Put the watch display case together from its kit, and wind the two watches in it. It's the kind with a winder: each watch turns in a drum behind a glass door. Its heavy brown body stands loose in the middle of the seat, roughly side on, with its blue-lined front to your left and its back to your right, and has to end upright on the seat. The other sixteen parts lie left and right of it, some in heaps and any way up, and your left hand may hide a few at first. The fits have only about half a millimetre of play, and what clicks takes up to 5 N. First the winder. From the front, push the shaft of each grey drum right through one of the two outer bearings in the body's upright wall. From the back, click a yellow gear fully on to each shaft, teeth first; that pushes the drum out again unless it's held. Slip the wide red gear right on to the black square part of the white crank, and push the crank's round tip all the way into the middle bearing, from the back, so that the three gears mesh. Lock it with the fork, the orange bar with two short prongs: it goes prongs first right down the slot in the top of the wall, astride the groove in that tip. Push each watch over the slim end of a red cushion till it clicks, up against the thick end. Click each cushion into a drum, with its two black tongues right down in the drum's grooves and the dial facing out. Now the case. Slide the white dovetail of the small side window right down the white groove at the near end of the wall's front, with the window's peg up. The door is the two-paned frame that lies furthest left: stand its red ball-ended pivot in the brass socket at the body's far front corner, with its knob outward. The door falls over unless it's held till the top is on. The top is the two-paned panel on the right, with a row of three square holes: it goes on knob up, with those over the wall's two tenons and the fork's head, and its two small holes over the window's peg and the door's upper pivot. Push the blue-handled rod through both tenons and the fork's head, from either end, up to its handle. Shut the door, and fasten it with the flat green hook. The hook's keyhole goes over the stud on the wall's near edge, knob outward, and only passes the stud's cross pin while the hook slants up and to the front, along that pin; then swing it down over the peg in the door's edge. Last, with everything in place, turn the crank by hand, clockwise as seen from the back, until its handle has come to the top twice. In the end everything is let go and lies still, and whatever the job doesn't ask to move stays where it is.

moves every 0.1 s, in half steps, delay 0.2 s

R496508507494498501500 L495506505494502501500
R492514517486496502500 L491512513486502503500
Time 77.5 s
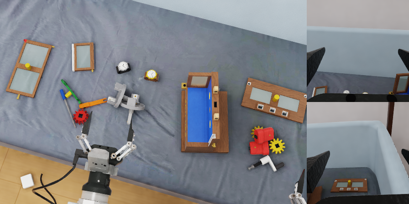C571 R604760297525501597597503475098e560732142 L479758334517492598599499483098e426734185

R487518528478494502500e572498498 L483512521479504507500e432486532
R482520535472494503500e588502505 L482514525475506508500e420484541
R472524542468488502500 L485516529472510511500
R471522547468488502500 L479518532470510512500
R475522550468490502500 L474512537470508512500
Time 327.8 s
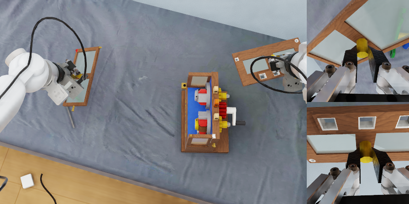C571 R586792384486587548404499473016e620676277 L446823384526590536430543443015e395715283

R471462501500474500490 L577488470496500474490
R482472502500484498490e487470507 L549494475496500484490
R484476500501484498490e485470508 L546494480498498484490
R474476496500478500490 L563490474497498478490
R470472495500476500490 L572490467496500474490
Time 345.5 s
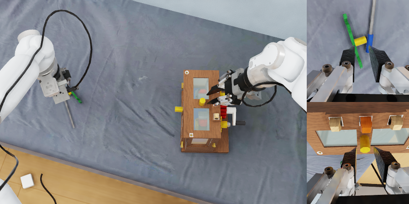C571 R540792352448586501498500400025e613682283 L433836375507600504408508463020e407713299

L490502509500504506500
L490504509e508486515
L487504505501502504500e506484515
L489500505
L499498504
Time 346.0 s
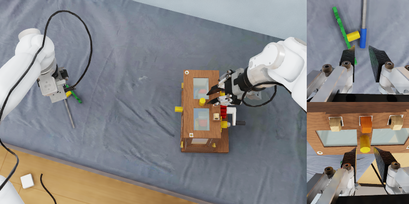C571 R540792352449586501498500400025e613682283 L428837376502600504406504466020e409712301

L503498503
L503498503
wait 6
L499514502
L499530504500498500500
L498540500
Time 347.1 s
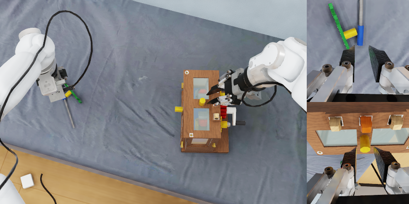C571 R540792352449586501498500400025e613682283 L428837377502600505406503466020e410712302

L497540497499498502500
L495534497
L497528497e526506514
L497524495e522502515
L494518500
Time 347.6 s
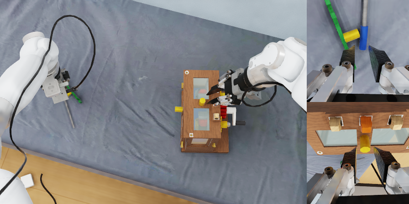C571 R540792352449586501498500400025e613682283 L429846378502600505407504464020e416716304

L494510501498500500481
L496504499498500500481
L496502499500498500489
L498502499500500500491
L498502499500500500491
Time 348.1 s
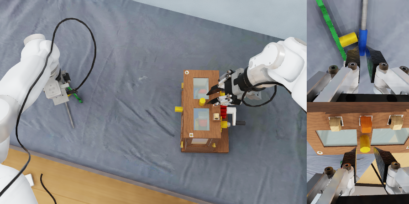C571 R540792352449586501498500400025e613682283 L429848378502600504407503465011e419717306

L497502497500500500491
hold
hold
hold
hold
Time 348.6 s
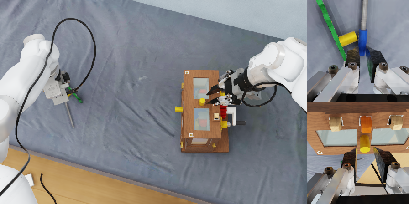C571 R540792352449586501498500400025e613682283 L428848378502600504407503465011e418716306

L500488498
L500474498
L501454504
L505442511
L507444511e472458503
L507452511e479460505
L500472508
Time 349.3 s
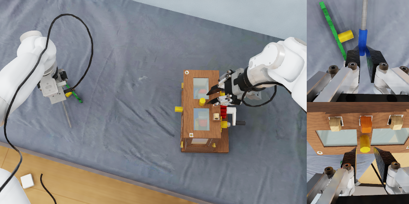C571 R540792352449586501498500400025e613682283 L428839377502600504407503464011e412711305

L500486506
L503494503
L503496505
L501496506
L501496506
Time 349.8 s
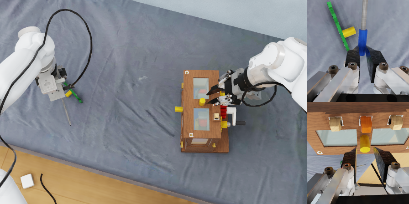C571 R540792352449586501498500400025e613682283 L428836377502600504407503465011e410707305

L501496506
L501498504
hold
hold
hold
